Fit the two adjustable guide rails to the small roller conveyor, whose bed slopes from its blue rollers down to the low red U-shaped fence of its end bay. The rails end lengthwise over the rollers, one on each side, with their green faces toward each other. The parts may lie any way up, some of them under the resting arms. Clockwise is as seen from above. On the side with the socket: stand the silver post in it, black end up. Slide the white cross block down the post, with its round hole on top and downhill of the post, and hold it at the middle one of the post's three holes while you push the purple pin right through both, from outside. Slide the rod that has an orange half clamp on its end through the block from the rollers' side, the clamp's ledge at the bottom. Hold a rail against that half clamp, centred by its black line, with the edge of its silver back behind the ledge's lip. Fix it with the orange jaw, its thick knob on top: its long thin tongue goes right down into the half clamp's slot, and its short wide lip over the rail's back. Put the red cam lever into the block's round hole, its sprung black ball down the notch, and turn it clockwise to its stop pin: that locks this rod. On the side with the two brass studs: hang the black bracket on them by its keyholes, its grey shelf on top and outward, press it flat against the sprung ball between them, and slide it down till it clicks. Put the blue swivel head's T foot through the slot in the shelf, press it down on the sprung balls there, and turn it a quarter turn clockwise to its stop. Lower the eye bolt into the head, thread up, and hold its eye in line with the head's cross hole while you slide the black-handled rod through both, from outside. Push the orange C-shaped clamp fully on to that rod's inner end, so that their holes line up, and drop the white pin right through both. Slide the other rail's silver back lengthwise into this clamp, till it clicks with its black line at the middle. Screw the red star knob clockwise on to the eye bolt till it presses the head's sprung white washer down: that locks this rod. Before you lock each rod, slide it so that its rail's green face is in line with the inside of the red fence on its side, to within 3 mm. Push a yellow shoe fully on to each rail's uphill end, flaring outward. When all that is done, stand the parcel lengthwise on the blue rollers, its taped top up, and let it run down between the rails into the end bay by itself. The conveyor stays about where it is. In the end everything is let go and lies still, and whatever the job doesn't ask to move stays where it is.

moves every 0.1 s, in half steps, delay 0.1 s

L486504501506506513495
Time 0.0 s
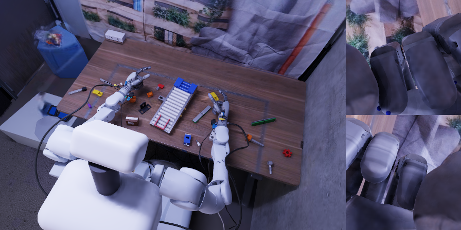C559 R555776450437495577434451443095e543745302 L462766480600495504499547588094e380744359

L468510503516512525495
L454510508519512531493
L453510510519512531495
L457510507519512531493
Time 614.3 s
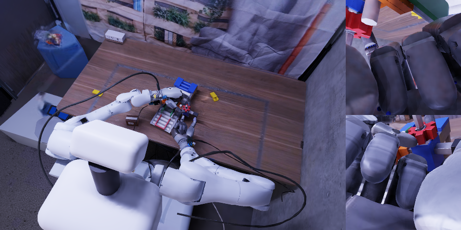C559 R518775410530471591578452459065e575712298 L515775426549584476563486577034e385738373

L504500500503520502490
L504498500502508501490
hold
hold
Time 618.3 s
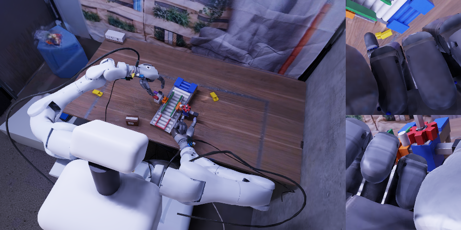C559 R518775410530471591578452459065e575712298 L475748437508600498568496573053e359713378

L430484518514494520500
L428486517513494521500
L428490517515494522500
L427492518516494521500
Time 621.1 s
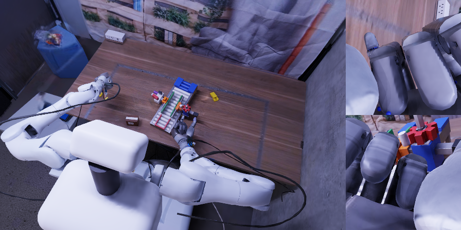C559 R518775410530471591578452459065e575712298 L389775460426554539547500588053e342714348

L478544499501498505500
L483536497500498504500
L484530504504498505500
L485530503504498505500
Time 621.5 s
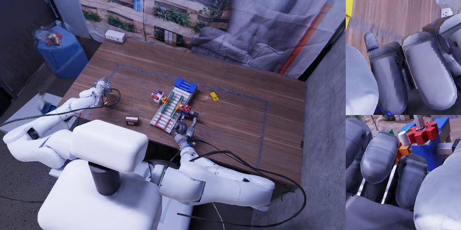C559 R518775410530471591578452459065e575712298 L383784460422549540545500589053e343716346

L488528500
L492520502501500503500
L492514502
L495514501502500501500
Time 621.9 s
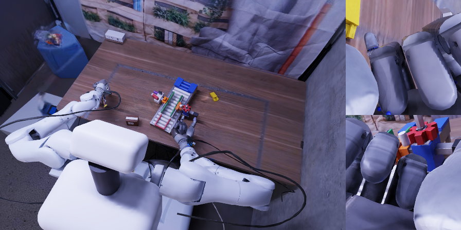C559 R518775410530471591578452459065e575712298 L380788461421546540545500589053e344718346

L494514503503500502500
L495516501
L497514501499500502500
L499506502
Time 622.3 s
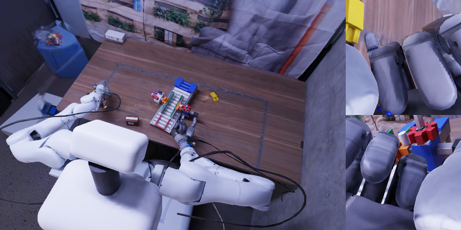C559 R518775410530471591578452459065e575712298 L378791461420544540544499590053e344719345

hold
hold
hold
L498504508500500500494
L493508517500500500494
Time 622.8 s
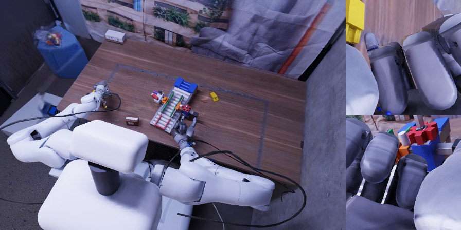C559 R518775410530471591578452459065e575712298 L378791462420544540544500590053e345720346

L489512531500500500492
L487514539499500502495
L488516541499500502493
L491518541500502500495
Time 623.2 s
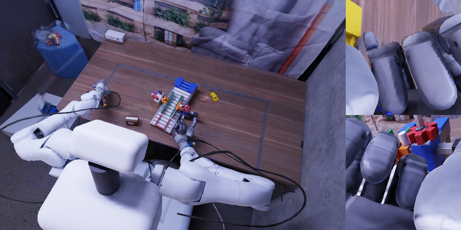C559 R518775410530471591578452459065e575712298 L376794467419544539544501590043e347722349

L494522527
L498526512
L502526504
L504522500
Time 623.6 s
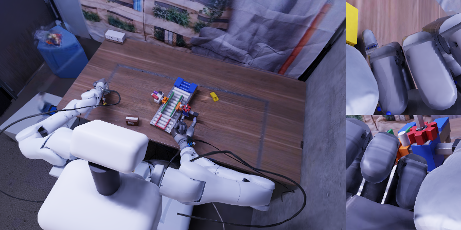C559 R518775410530471591578452459065e575712298 L374799471419543540545501589039e349724352

L503512502
L502508501
L502504501
hold
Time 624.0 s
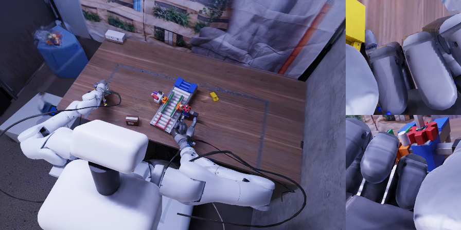C559 R518775410530471591578452459065e575712298 L374801471419543540545501589039e350725352

L503500502500500500461
L502498501500500500461
L502498501500500500480
L502500501500500500480
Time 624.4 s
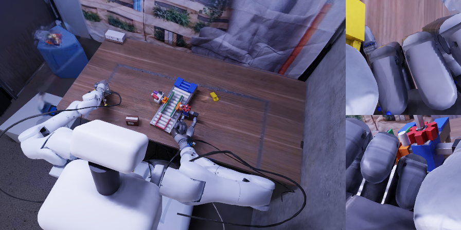C559 R518775410530471591578452459065e575712298 L374802471419543540545501589023e351725352

L502500501500500500480
L500496500
L500494500
L500486500
L499482502
L499474502
L500470500
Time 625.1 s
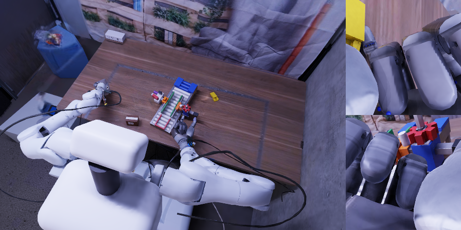C559 R518775410530471591578452459065e575712298 L375799471419544540545501589023e350724352

L499466502
L497464501
L497476501
L499490502
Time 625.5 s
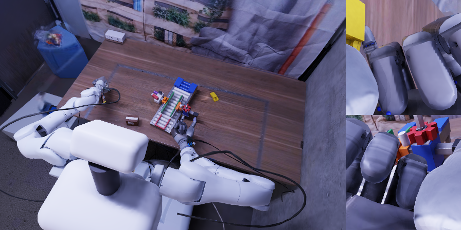C559 R518775410530471591578452459065e575712298 L375793471419544540545501589023e348722352

hold
hold
L521494496500506496490
L541488493499512493490
L561480491499518490490
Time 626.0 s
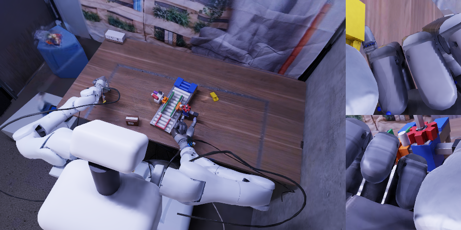C559 R518775410530471591578452459065e575712298 L376793471420544541546501589023e348721352

L567478492499522490490
L551482495499516493490
L550482494499516493490
L562480492499520490490
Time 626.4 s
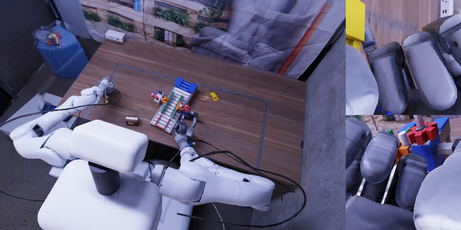C559 R518775410530471591578452459065e575712298 L389789469430550550557498582023e346719352

L567476492499520490490
L567476492499520490490
L571476492500522488490
L568474493501520489490
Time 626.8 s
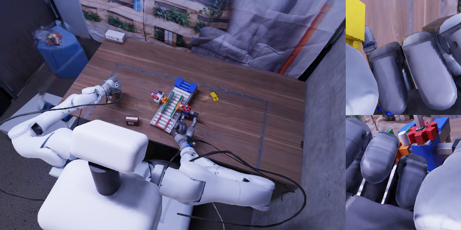C559 R518775410530471591578452459065e575712298 L402786467441556558568495573023e345717352

L568474493501520489490
L571476492500522488490
L568476493499520490490
L568476493499520490490
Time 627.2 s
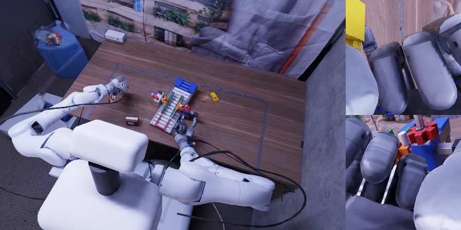C559 R518775410530471591578452459065e575712298 L415782465454560566577490563023e346716354

L573474493500522488490
L570476494500522488490
L571476492498520487490
L571476492498520487490
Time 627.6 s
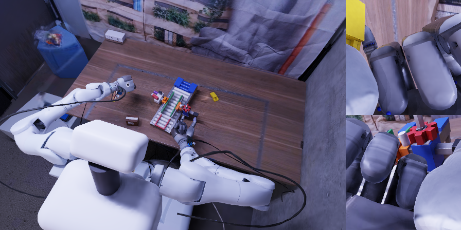C559 R518775410530471591578452459065e575712298 L429778463469564571585484551023e347716357

L570476494500520488490
L570476494500520488490
L573476493500520488490
L570476494500520488490
